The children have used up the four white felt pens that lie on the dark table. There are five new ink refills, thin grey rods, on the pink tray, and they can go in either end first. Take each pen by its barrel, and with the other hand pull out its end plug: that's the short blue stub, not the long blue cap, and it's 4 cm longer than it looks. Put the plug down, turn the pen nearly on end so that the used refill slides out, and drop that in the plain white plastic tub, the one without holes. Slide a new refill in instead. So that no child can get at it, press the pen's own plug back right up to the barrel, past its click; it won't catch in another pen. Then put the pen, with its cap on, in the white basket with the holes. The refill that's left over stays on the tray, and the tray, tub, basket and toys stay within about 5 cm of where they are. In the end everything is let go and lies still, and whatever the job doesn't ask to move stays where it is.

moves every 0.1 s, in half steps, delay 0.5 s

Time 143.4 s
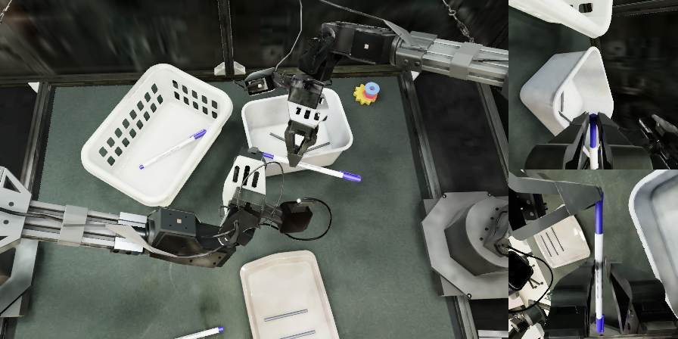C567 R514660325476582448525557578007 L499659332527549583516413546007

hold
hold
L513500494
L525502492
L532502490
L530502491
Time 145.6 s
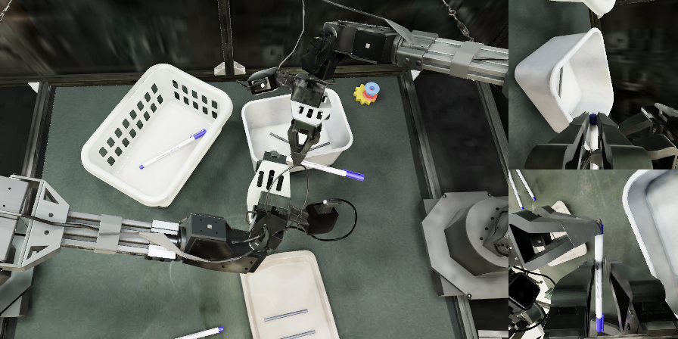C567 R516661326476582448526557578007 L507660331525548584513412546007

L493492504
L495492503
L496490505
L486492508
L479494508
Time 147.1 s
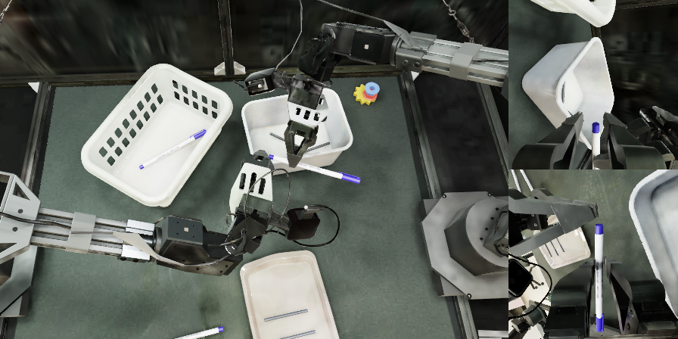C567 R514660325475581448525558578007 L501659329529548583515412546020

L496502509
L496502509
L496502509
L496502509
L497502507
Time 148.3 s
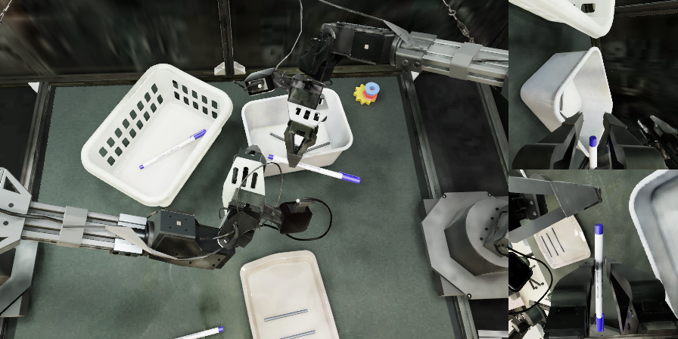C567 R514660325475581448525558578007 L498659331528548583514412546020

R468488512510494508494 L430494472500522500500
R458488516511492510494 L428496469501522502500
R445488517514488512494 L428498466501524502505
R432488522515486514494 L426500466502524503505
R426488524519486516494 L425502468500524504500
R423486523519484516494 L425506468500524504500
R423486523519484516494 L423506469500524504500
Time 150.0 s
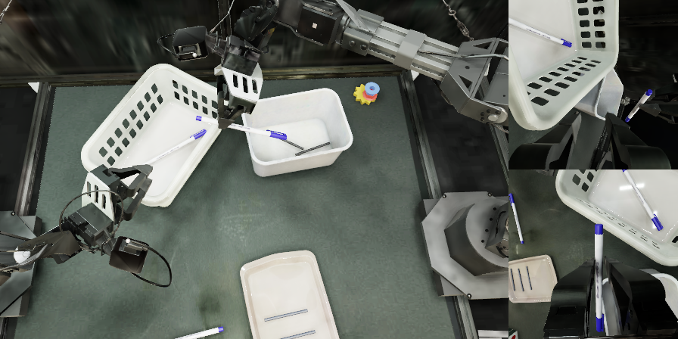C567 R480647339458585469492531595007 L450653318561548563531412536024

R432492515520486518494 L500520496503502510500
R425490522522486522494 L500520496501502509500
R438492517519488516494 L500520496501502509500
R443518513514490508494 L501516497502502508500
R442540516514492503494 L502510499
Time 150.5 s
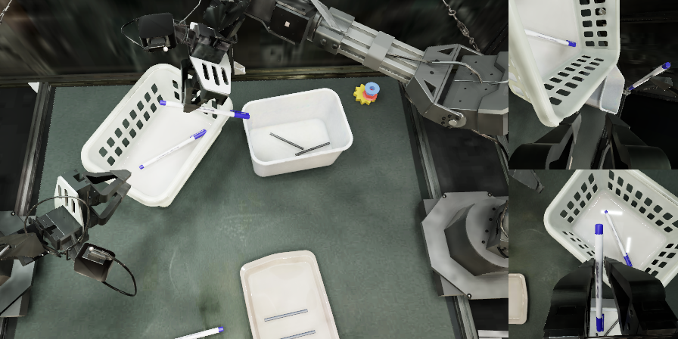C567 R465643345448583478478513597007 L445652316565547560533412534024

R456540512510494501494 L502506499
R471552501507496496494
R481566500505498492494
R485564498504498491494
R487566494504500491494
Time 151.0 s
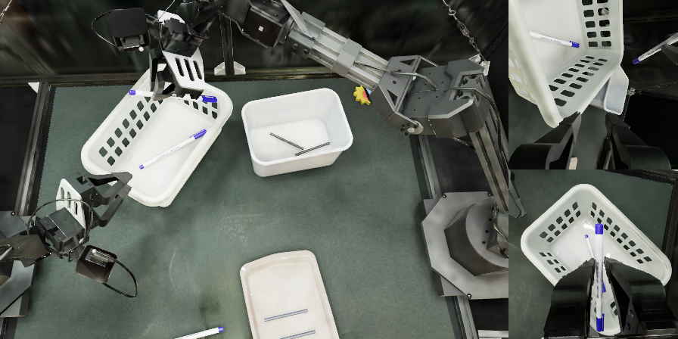C567 R452645350442580484470497595007 L445655315564549560536413533024

R489572490504500491494
R490564492505500492494
R494570490504500491494
R495568491503498489494
R496564493501498490494
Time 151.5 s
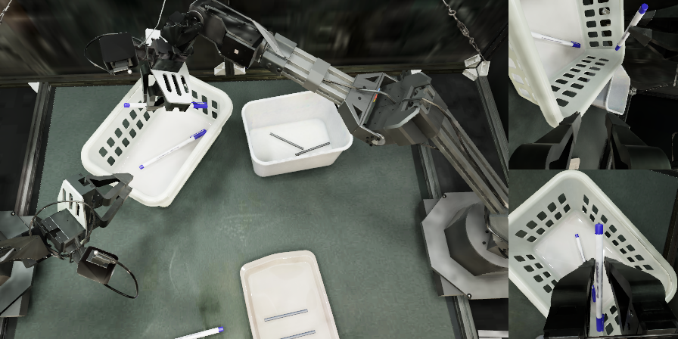C567 R448657352447583486468495595007 L445655315564549560537413533024

R498542492501500495494
R496528493502500496494
R495526491
R494526490
R495518491501500497494
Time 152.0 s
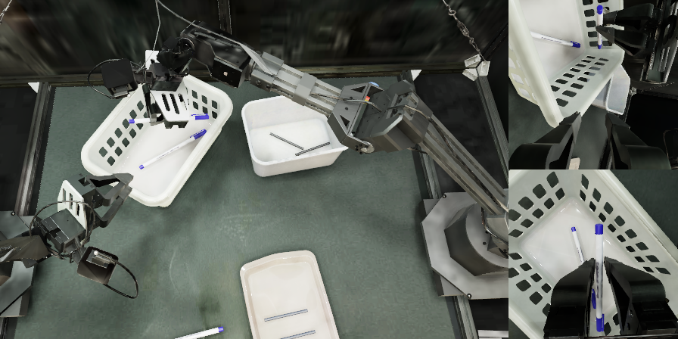C567 R447671352453587488468495595007 L445655315564549560537413532024

R495518491
R496516493
R493516492502500499494
R495520491
R495520491502500496494
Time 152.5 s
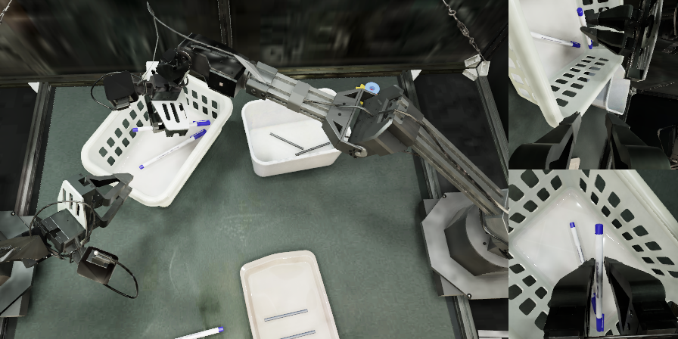C567 R447677351454588489468495595007 L445655315564549560537413532024

R495512491
R495506491
R495502491
R496498493
R496500493
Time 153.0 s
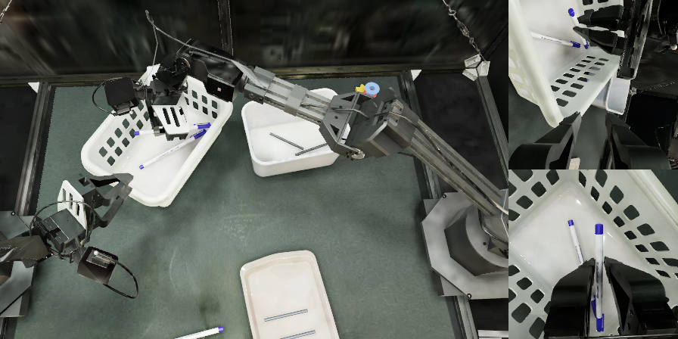C567 R447680352456589490468495595007 L445655315564549560537413532024

R496500493
R496500493498500501514
R498500497501500502512
R499500498500500500509
R499496498
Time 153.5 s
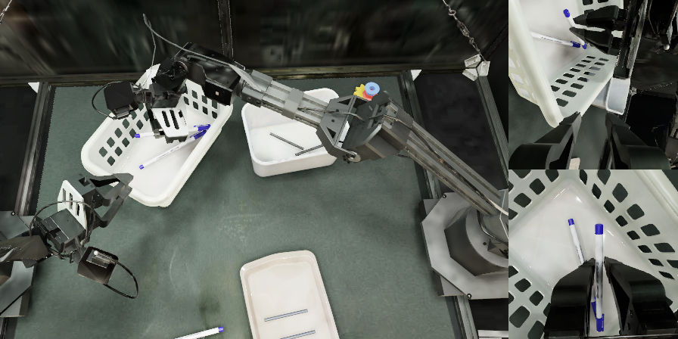C567 R447681351457590490468495594007 L445655315564549560537413532024

R500488500
hold
hold
R501494502
R500496500
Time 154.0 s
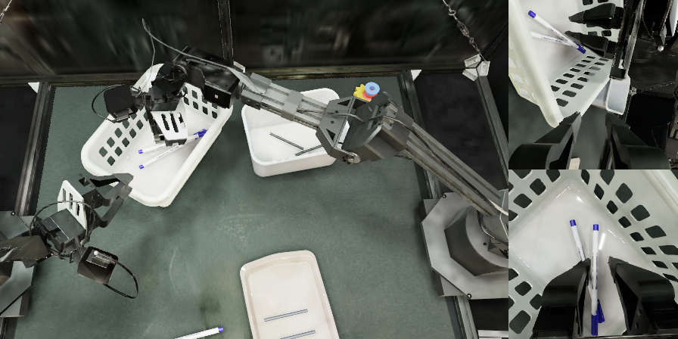C567 R446681350457590490468495594018 L445655315564549560537413532024

R500494500
R498494501
R498494501
R498494501
R498494501
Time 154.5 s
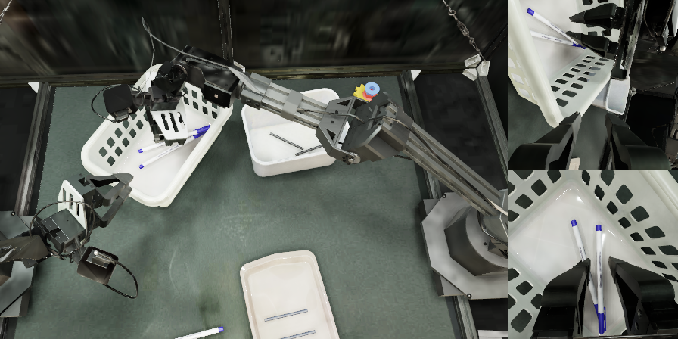C567 R446682350457590490468495594018 L445655315564549560537413532024

R498494501
R498494501
hold
hold
hold
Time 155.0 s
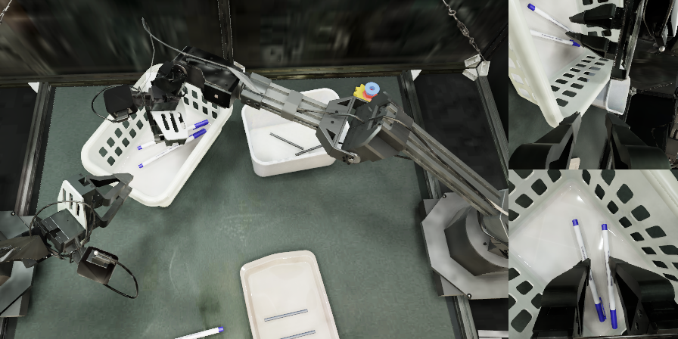C567 R446682350457590490468495594018 L445655315564549560537413532024

hold
hold
hold
hold
R505478501
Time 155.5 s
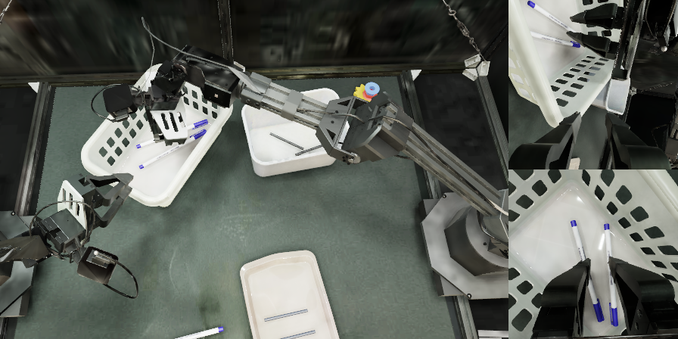C567 R446681350457590490468495594018 L445655315564549560537413532024

R511460503
R516444504
R522444505
R524444509
R525444511
R529448506505488497500
R531446505514474496500
R536450494519464496500
R536456483520462495500
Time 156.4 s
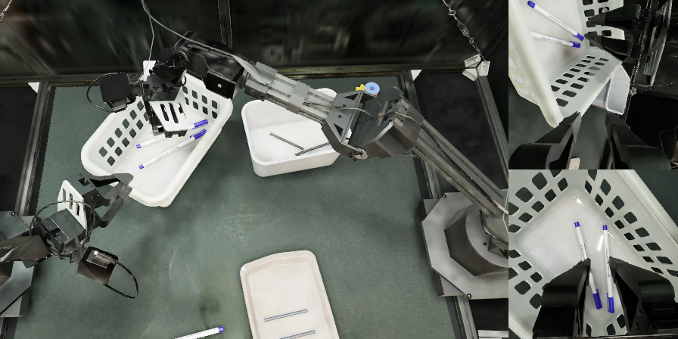C567 R448670349456589490466494594018 L445655315564549560537413532024

R539470467520462495500
R537488452519460493500
R535502442517458494506
R535512442516458492506
R536520443515458491506
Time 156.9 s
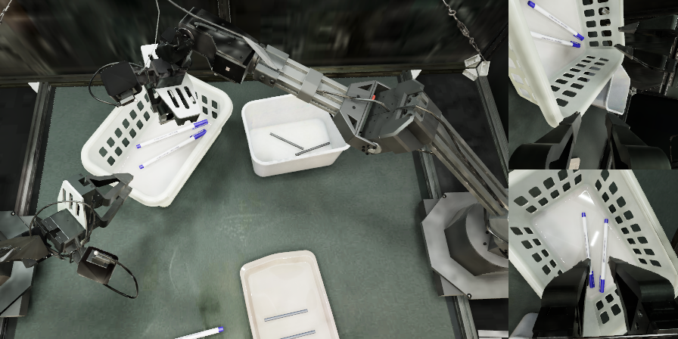C567 R454658349459591491449485585018 L445655315564549560537413532024

R535522446515458491500
R534524444515458491500
R535524446515458491500
R536524443515458491500
R537526445515458491500
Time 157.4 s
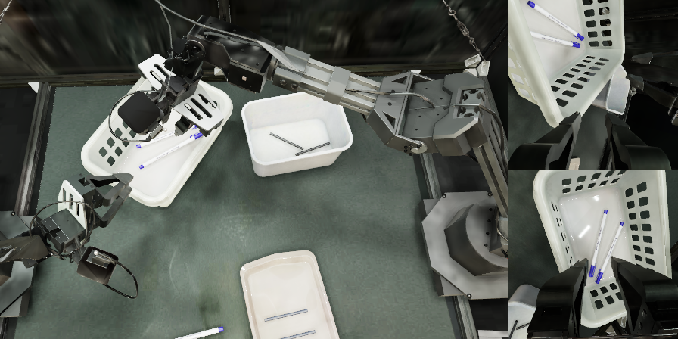C567 R462655338465593492424476561024 L445655315564549560537413532024

R535528446514458492500
R537528445513458490500
R538528447512458488500
R537530445512456488500
R537532445512456488500
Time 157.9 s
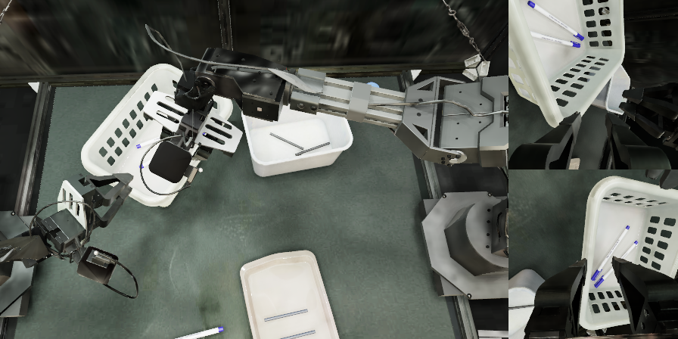C567 R468657326470595494408473529026 L445655315564549560537413532024

R535532446512456488500
R532532445512458488500
R531534444511458487500
R528536441511456487500
R525538441511454487500
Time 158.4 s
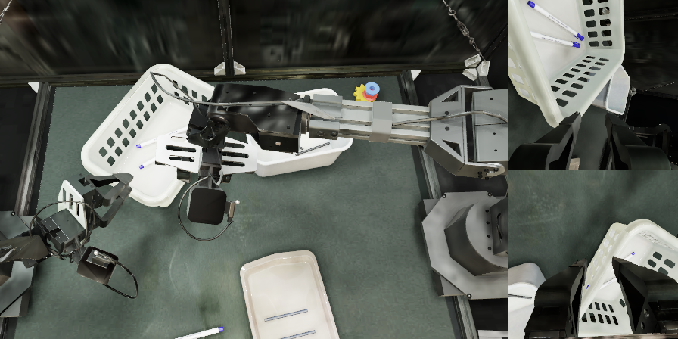C567 R475658313476597495403476494026 L445655315564549560537413532024

R521540443511456487500
R517540443510456485500
R513544443510456485500
R509548441509454483500
R501554443509454483500
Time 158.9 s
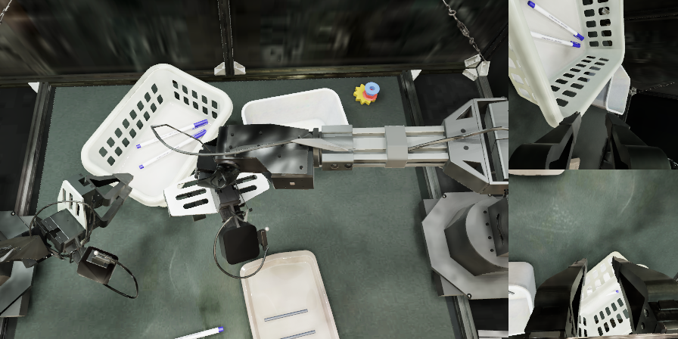C567 R479661299482598496412482456026 L445655315564549560537413532024

R496558444509456483500
R497560445509456483500
R497560445508456481500
R497560445508454481500
R496558447506454482500
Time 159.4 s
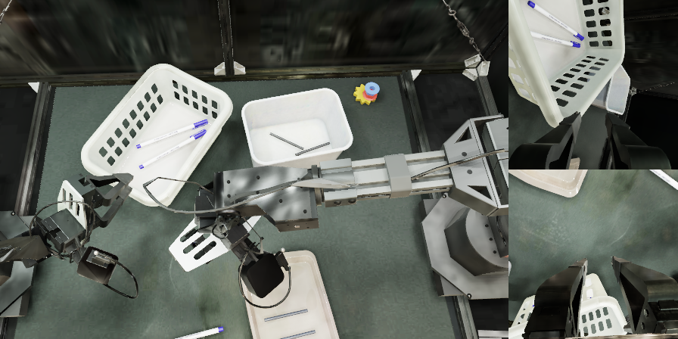C567 R480662287487599497430488430026 L445655315564549560537413532024

R496560447506454482500
R497560445506456482500
R497562445506456482500
R497564448506456482500
R498572454505454481500
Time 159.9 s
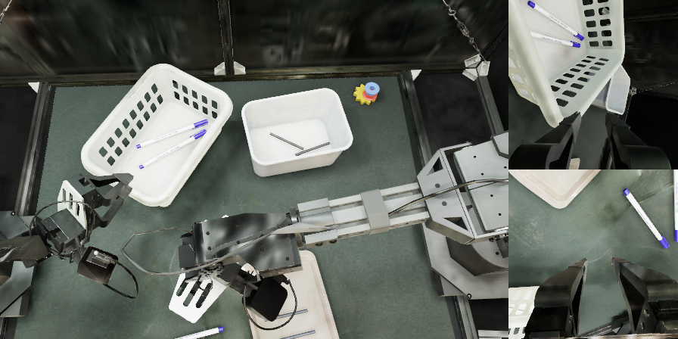C567 R477667274493600498458495409026 L445655315564549560537413532024

R496576458503454482500
R495582468503456482500
R496586474503458482500
R501570486503472486500
R504568495504488488500
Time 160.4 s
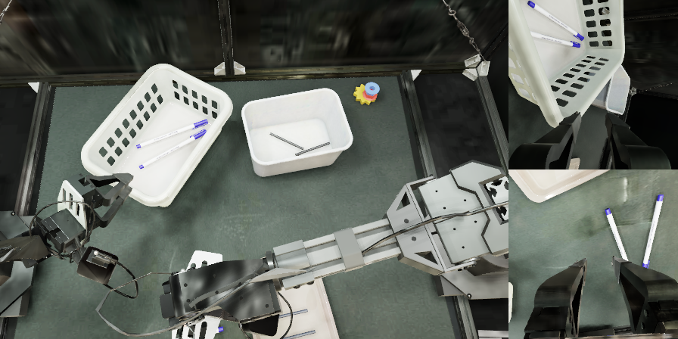C567 R475673262500600499492499400026 L445655315564549560537413532024

R504568500504496491500
R503570501504498491500
R504562502504498491500
R508558505504498491500
R509554504505498492500
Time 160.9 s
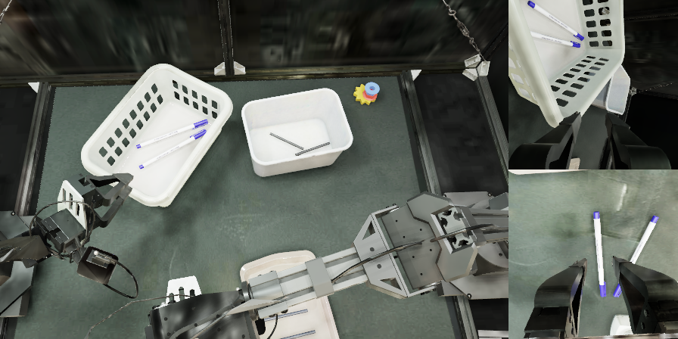C567 R472681256505600500517499401026 L445655315564549560537413532024

R512554504505498492500
R515558505504498491500
R519560508504500488500
R518560510504500488500
R518556510504500488500
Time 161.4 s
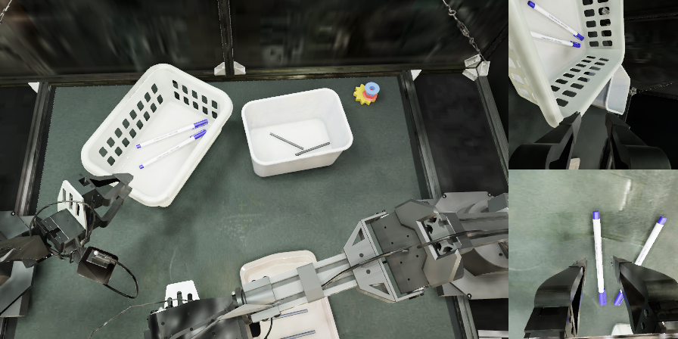C567 R471687255505600500518499402026 L445655315564549560537413532024

R518550510505500490500
R518546510505500490500
R518544510504500488500
R518542510504500488500
R519544508505498490500
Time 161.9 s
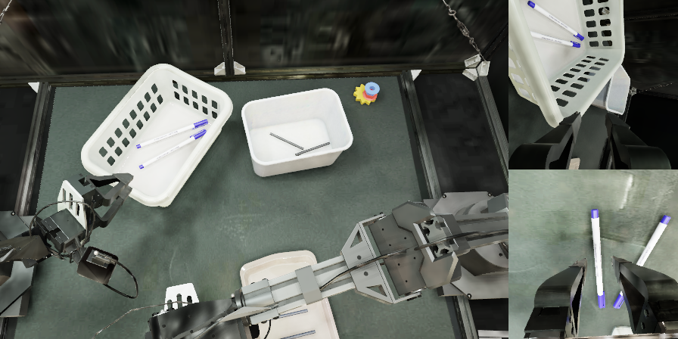C567 R470689255504600500518499402026 L445655315564549560537413532024

R512530509503500493500
R508518505
R505512504
R502506503
hold
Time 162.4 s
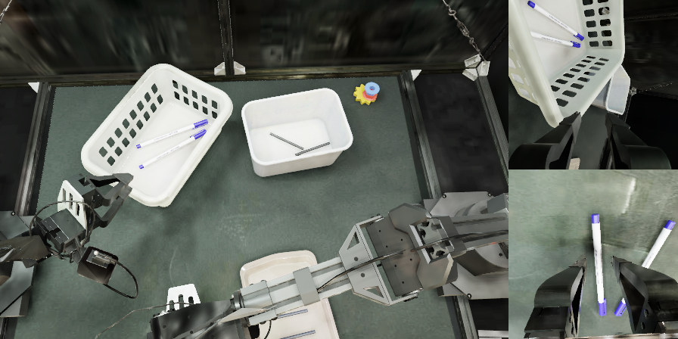C567 R472693255507600501518500402026 L445655315564549560537413532024

hold
hold
hold
R498500501
R498502501
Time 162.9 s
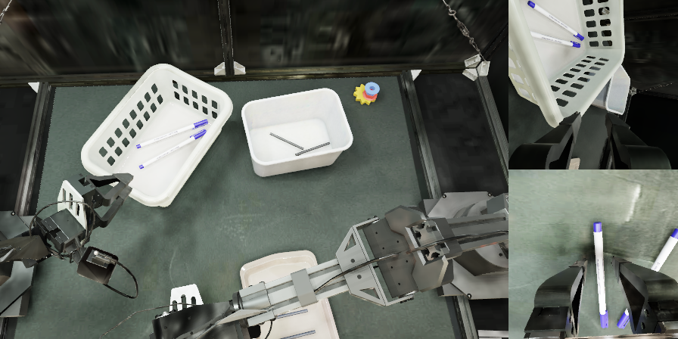C567 R472695255508600501518500402026 L445655315564549560537413532024

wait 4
R498500501500500500474
R500500500500500500474
R500500500500500500487
R498498501500500500493
R498498501500500500493
R499498498500500500493
